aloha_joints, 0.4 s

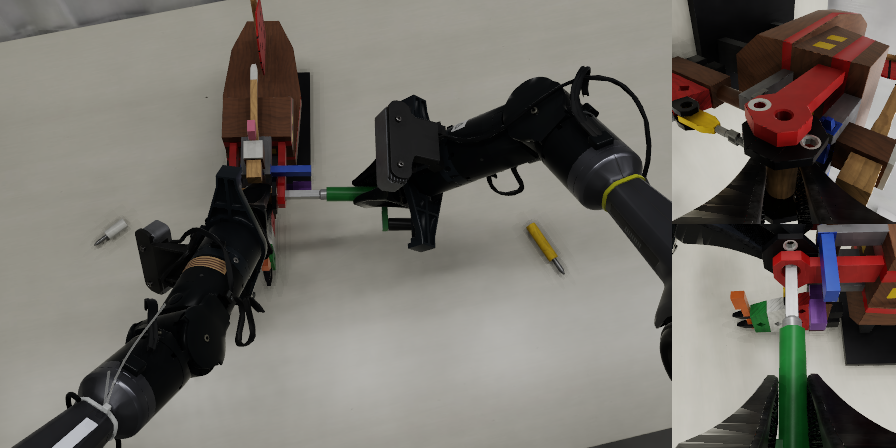R joints 15 110 -77 52 56 -97, 371 -56 156, 8 69 -72, 99 -12 0, 15. L joints -38 96 -46 -45 -17 -64, 375 63 153, 77 -34 -54, 56 -6 83, 17. Camera 76 18 904, 33 -4 -94, -13 -99 0
[-0.659, 1.682, -0.803, -0.782, -0.290, -1.117, 0.17, 0.255, 1.925, -1.342, 0.901, 0.983, -1.687, 0.15]

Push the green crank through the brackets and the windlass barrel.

[-0.659, 1.682, -0.803, -0.782, -0.290, -1.117, 0.02, 0.293, 1.939, -1.371, 0.890, 0.958, -1.650, 0.00]
